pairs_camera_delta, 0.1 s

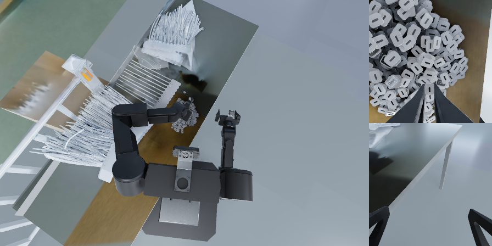R 266 -71 1216, 9 -78 62, 100 10 -2, 99. L 4 -40 1228, 20 23 95, 81 51 -29, 11. Camera 1212, 1 -29 -96

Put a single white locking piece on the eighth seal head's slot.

L: position x=-1 y=-3 z=-1 rotation rx=+0.3 ry=+0.0 rz=-0.3 grip=-1
